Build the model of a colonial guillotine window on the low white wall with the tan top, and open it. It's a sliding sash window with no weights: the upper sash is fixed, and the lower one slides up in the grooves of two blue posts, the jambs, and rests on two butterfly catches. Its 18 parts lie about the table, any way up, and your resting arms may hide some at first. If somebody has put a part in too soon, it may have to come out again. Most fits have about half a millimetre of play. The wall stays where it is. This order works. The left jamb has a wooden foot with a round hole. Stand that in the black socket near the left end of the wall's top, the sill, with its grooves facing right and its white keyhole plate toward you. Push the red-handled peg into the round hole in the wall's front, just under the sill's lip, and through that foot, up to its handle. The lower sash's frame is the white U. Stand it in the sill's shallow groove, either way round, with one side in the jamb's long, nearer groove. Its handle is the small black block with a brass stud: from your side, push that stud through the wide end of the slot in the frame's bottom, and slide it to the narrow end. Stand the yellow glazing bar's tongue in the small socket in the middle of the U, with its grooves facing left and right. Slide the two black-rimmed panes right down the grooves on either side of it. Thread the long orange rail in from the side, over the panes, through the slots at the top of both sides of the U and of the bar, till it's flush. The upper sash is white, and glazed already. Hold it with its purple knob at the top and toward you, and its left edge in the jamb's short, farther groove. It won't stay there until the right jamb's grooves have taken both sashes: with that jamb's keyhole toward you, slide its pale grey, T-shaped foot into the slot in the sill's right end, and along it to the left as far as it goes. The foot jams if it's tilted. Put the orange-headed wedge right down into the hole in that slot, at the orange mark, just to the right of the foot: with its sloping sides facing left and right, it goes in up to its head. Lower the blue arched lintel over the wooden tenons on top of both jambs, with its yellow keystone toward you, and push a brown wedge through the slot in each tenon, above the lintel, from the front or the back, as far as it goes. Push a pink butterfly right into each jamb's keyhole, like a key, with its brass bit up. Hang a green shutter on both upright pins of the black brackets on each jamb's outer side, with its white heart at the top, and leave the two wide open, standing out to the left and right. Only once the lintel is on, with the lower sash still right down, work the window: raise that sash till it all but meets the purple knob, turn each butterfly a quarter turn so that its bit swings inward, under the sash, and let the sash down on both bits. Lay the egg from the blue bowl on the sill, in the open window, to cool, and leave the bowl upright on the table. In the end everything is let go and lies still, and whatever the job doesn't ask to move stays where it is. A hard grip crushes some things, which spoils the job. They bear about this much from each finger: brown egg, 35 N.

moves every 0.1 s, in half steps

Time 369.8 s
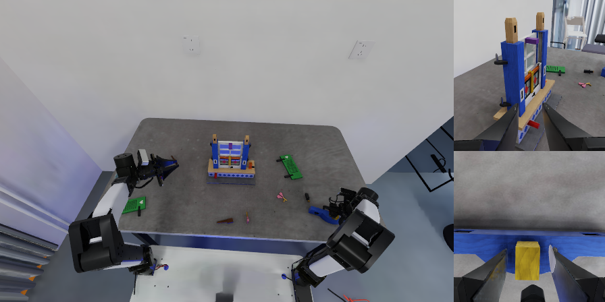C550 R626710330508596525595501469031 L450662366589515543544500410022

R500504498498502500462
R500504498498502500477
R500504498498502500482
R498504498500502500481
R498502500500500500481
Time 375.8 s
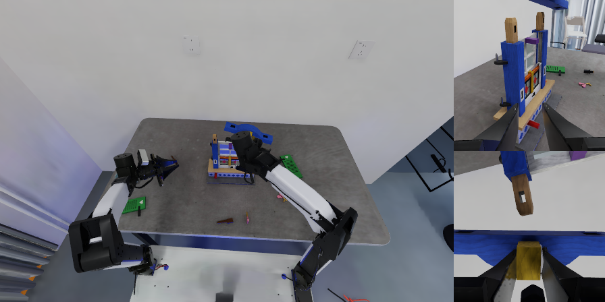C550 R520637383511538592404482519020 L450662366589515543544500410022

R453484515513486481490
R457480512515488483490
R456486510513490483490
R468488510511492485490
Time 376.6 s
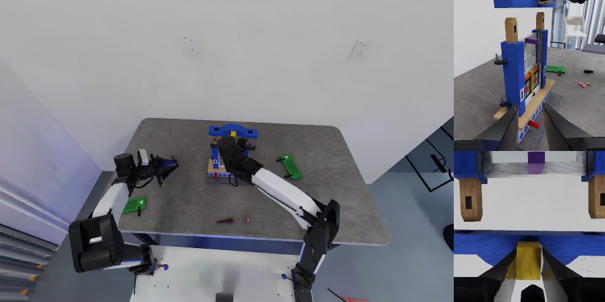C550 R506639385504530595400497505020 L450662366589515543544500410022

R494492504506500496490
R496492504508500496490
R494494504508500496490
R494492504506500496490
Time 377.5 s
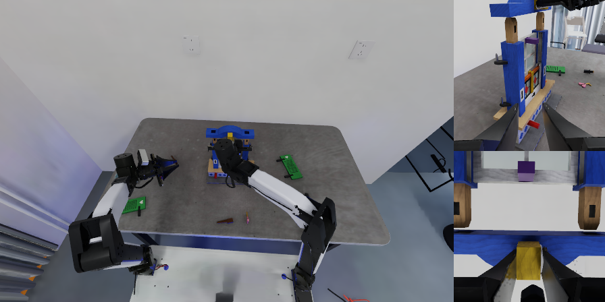C550 R503641386503528596400500503020 L450662366589515543544500410022

R508482502
R506486502
R506488502
R504492502
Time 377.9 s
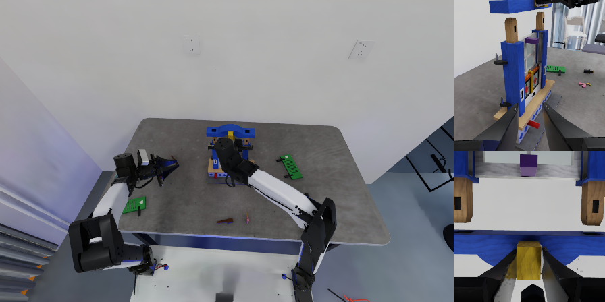C550 R504640386504527596400500504020 L450662366589515543544500410022

R502494500
hold
hold
hold
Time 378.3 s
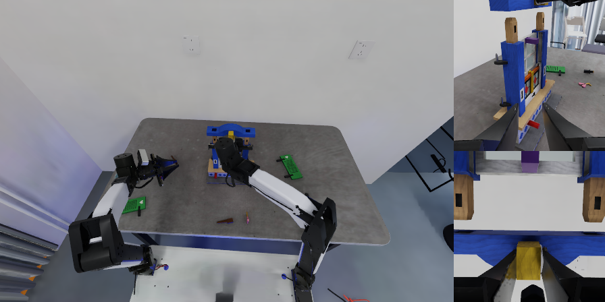C550 R504639386504526596400500504020 L450662366589515543544500410022

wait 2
R500506500
R500512500
R500518500
R500520500
R500518500
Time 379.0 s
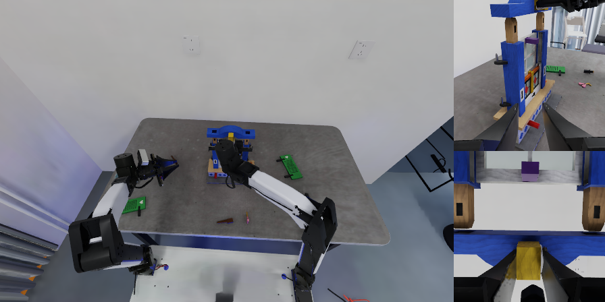C550 R504642386504527596400500504020 L450662366589515543544500410022

R500516500
R500516500
R500516502
R500516502
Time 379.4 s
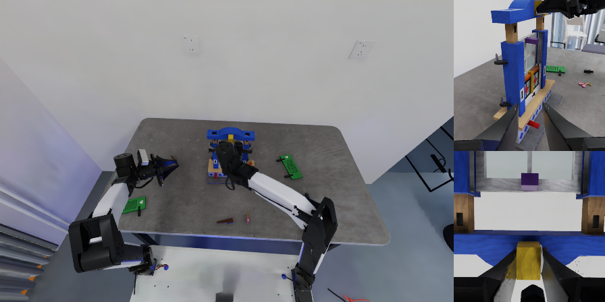C550 R504644386504526596400500504020 L450662366589515543544500410022

R500518502
R500514502
R500508500
R500506500
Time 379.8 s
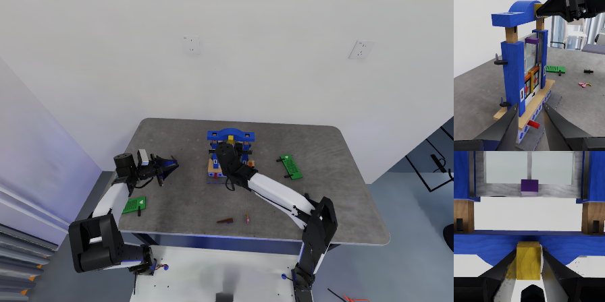C550 R504646386504526596400500504020 L450662366589515543544500410022

R500506500
R500506500
R500506500
R500504500
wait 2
R500510502
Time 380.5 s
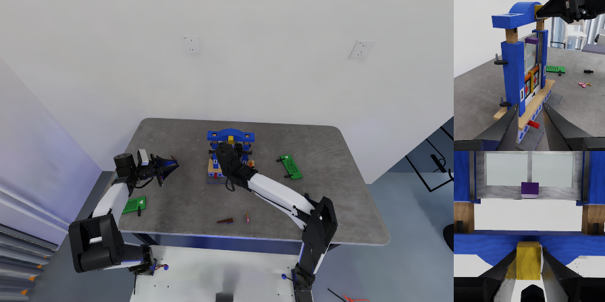C550 R504646386504526596400500504020 L450662366589515543544500410022

R500518502
R500522502
R500524502
R498516502
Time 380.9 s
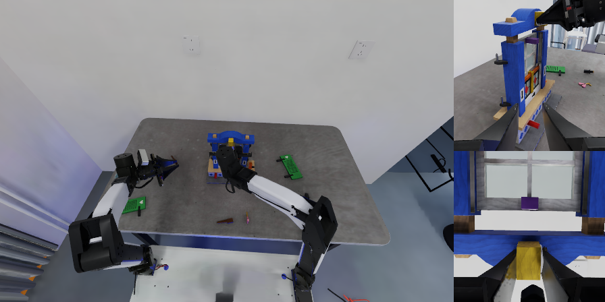C550 R504650386504526596400500504020 L450662366589515543544500410022

R498514502
R498516502
R498520502
R498522502
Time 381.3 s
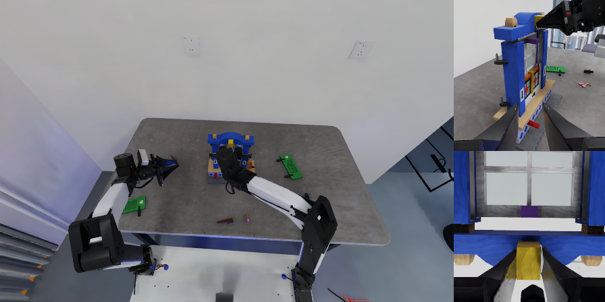C550 R504651386504526596400500504020 L450662366589515543544500410022

R498522502
R500516502
R500510502
R498506502
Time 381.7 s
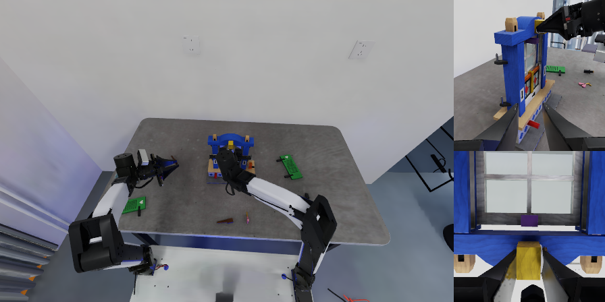C550 R504654386504526596400500504020 L450662366589515543544500410022

R498506502
R498506502
R500504502
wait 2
R498502500500500500514
R500504500500500500513
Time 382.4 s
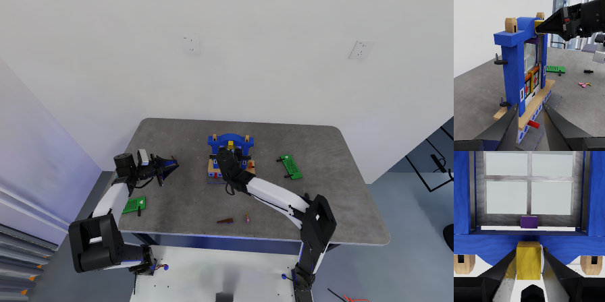C550 R504654386504526597400500504026 L450662366589515543544500410022

R500502500500500500511
R500504500
R500504498
R500504498
R499500482 L495516514492484502505
R498496468 L491534526486470505505
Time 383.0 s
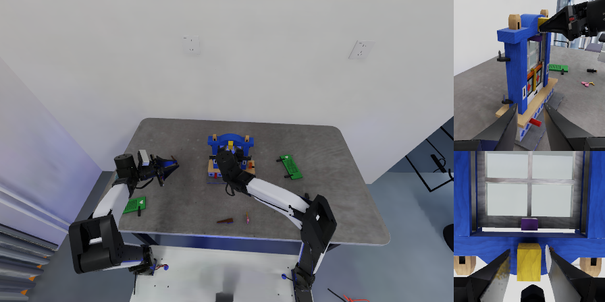C550 R504654384504526596400501504032 L449664367586517547548498412025

R500488460 L488540537484462505500
R504484462498500504500 L486536539484460503500
R510490471495502512500 L484534537484458503500
R515496479491504521500 L484536537484458503500
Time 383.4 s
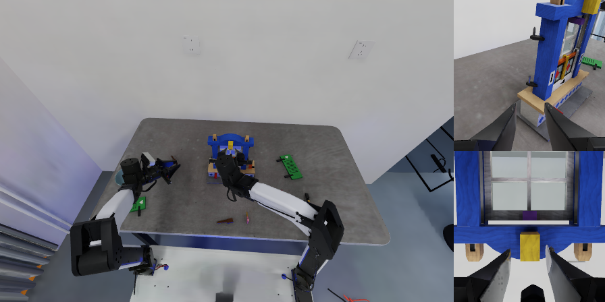C550 R504652379503528596400498504032 L448671372574524563566491425026

R519500483487506527500 L482538537484458503500
R519500485486504529500 L482538537484458505500
R519496485486504531500 L482538537484458505500
R519496485486504533500 L480538535486458503500
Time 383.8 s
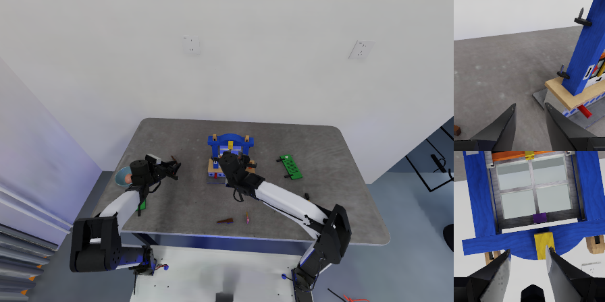C550 R508653376502536593402483508032 L445678378555534576583486446026

R521498483484506537500 L480538535486458503500
R525498483482506539500 L480536535486458505500
R525496483482506541500 L480536535484458505500
R525496483480506543500 L480534535486458503500
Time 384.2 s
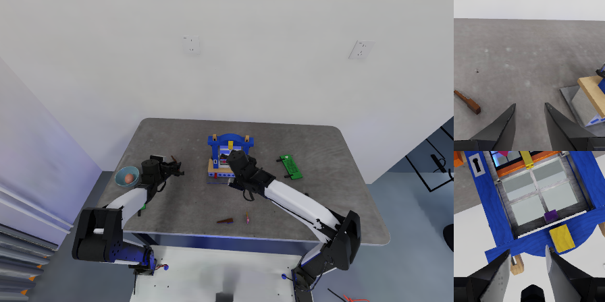C550 R513652373497545589408464516032 L443686384534544583594485470026

R523498481480506543500 L480536531484458503500
R523498479480506543500 L480538531484458505500
R521498479480506541500 L480538531484458505500
R523500479480506541500 L480540529484458505500
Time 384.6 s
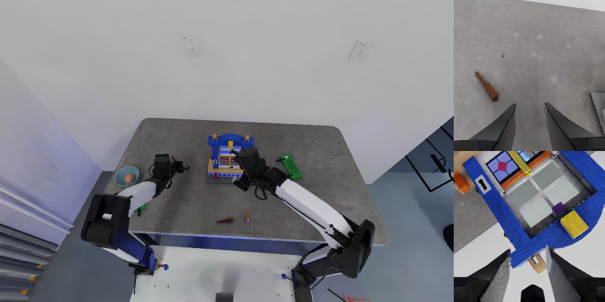C550 R519652370488555583423443527032 L440694391509555583599486498026

R523500479480506541500 L480538529484458503500
R521498479480506543500 L479538527484456505500
R519500479478506543500 L479540525484456505500
R521500479478506543500 L479542525484458505500
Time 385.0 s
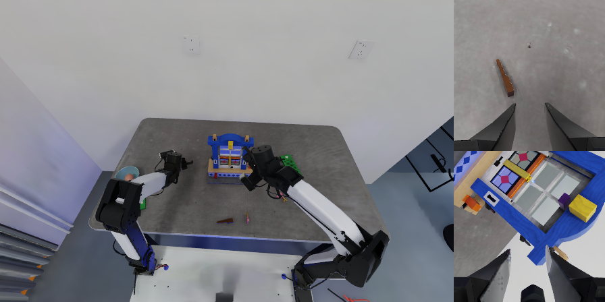C550 R525652367479560577441430539032 L437702397487563576596490525026

R521498477480506541500 L477540523484458505500
R519496477480504541500 L479540523484458505500
R517496477480504543500 L479542521484456507500
R517498477480504543500 L479542519484456507500
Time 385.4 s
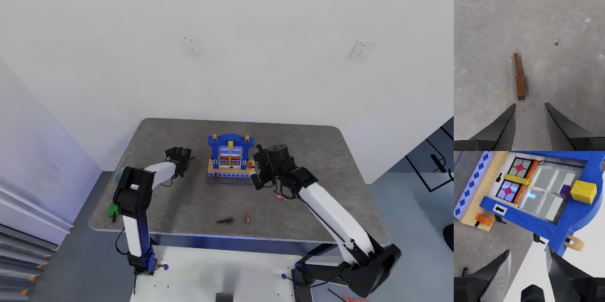C550 R530652364469562572458423549032 L435708402469569566589496546026

R517500479480506543500 L484528507488472505500
R515500481480506543500 L490514497494486504500
R513502485480504543500 L494504496
R511502487480504543500 L494502498
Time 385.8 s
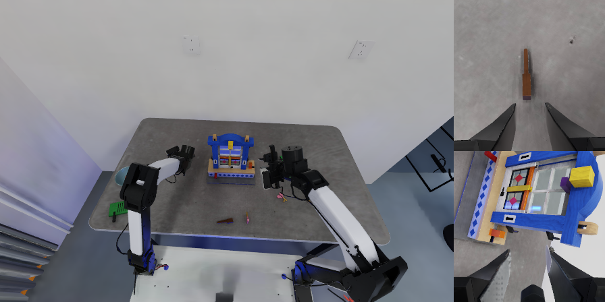C550 R535654362456562565484423562032 L434711403461572558583499556026

R511500489482504543500 L496502498
R511500489482504543500 L496502498
R509498489482504543500
R509498489482504543500
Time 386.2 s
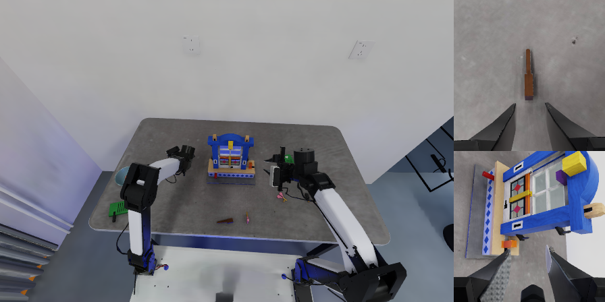C550 R539656361444557561506430571032 L433711403460571558582500557026

R511498489482504543500
R513498489482504543500
R511498489482504543500
R511498489484504543500
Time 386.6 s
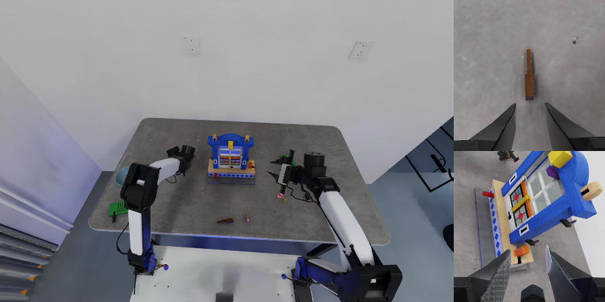C550 R544658360434549558526443578032 L433711403460571558582501557026

R513496489484504543500
R513494489484504543500
R513496489482504543500
R513496489482504543500
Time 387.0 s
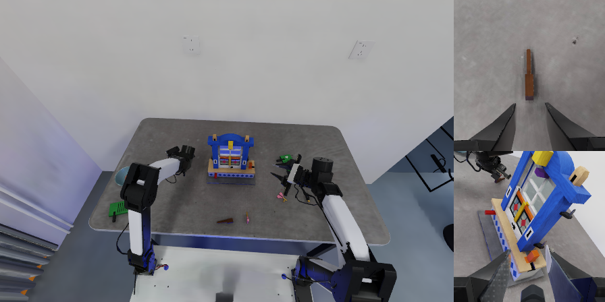C550 R547659359427539557541459581032 L433711403460571558582501557026

R514496491484504541500
R516496491484504541500
R516496491484504539500
R512494493486502533500
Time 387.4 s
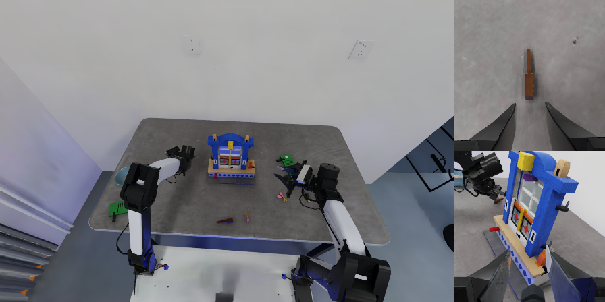C550 R552661358422526557554480582032 L433711403460571558582501557026

R508494494490502529500
R508496494491502524500
R510496491491500524500
R510494491491500522500
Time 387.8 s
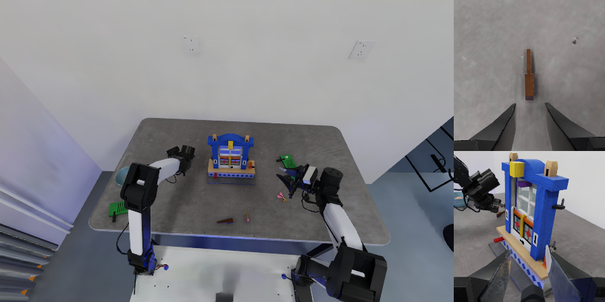C550 R554662357420517558559497581032 L433711403460571558582501557026

R506494492493500518500
R502492494497500510500
R498494496
R498494496
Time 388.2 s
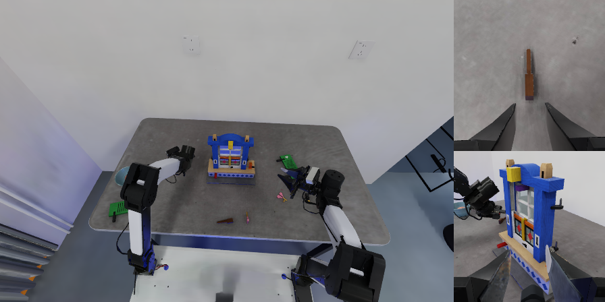C550 R555662357420514559560503580032 L433711403460571558582501557026

R498494496
R498496496
R496496496
R498496496
R498496496
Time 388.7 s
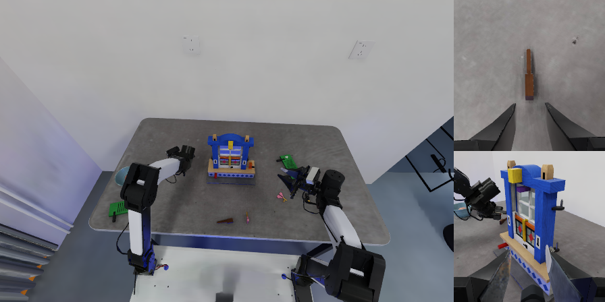C550 R555661357420513558559503581032 L433711403460571558582501557026

hold
hold
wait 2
L493508510
L485518521500502500500
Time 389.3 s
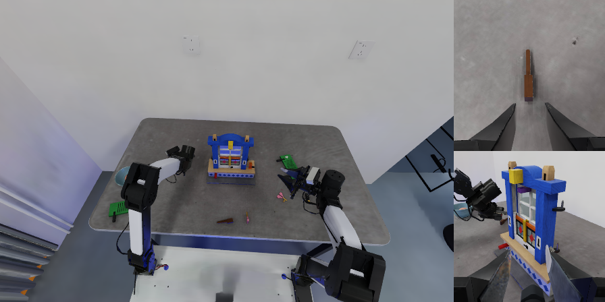C550 R555661356420513558559503581032 L432712404459571558582501557026

L479524527
L482522529
L491514521
L495512516
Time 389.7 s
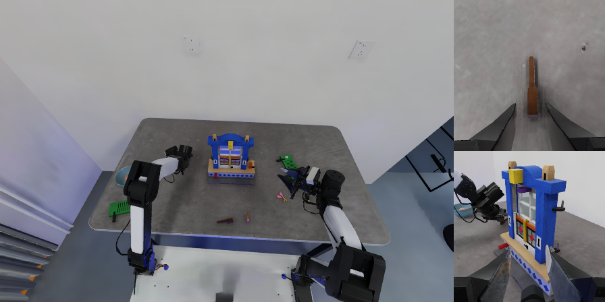C550 R555661356420513558559503581032 L429716408459571557582501557026

L495512514
L493514514
L495512512
L499508510
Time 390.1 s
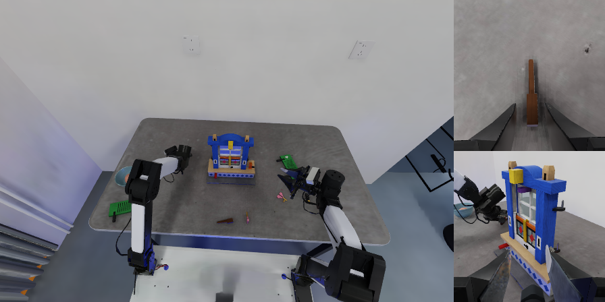C550 R555661356420513558559503581032 L428718410459571557582501557026

L499508510
L495510510
L495512510
L496508508
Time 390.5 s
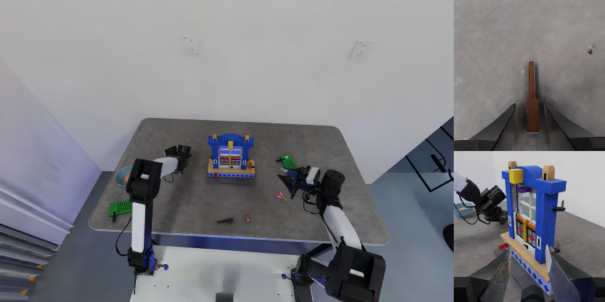C550 R555661356420513558559503581032 L427720411459571557582501557026

L500502506
L502500504502504498473
L502502502500504498473
L500502502500504498487
